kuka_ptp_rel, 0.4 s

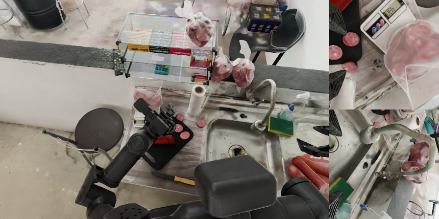R joints 23 -25 -70 -152 6 75 96, 270 -444 245, 74 30 -60, 38 -93 1, 95. L joints -32 35 -37 -124 122 4 90, 476 80 123, 51 -19 -84, 46 -77 45, 67. Camera 36 147 977, 50 -7 -86, -15 -99 0

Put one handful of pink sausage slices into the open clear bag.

L: PTP_REL {A1 -27.75, A2 -10.75, A3 -33.69, A4 17.84, A5 19.35, A6 -3.36, A7 -1.19}
L: GRIP(65.3)
